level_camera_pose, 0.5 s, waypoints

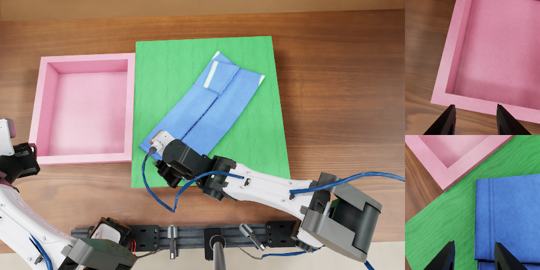R -124 779 179, -67 68 30, 57 22 79, 33. L -429 674 183, -13 77 62, 98 -1 22, 32. Camera 885, -1 95 31, 100 1 0
R469695295433568530557522579033 L393668296487577562598499522032

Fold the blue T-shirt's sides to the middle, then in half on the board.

R472700294436571529558521579032 L393669296486577562597499522032
